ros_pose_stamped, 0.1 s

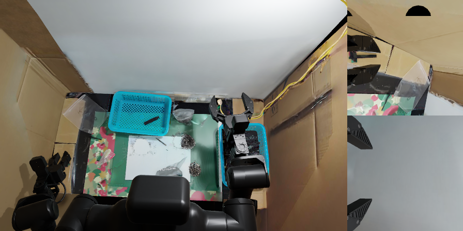R 482 -242 278, 96 13 -24, 13 -99 1, 108. L 245 472 55, 64 18 -75, 28 -96 1, 29. Camera 80 -49 1229, 30 2 -95, 3 -100 -1
right_pose: {position: {x: 0.4822, y: -0.2416, z: 0.2778}, orientation: {x: -0.786, y: -0.055, z: -0.615, w: 0.038}}
right_gripper: {position: 0.1078}
left_pose: {position: {x: 0.2455, y: 0.4724, z: 0.0549}, orientation: {x: -0.926, y: -0.132, z: -0.351, w: 0.047}}
left_gripper: {position: 0.0290}

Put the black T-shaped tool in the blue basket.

left_pose: {position: {x: 0.2402, y: 0.4762, z: 0.0504}, orientation: {x: -0.928, y: -0.139, z: -0.343, w: 0.051}}
left_gripper: {position: 0.0277}
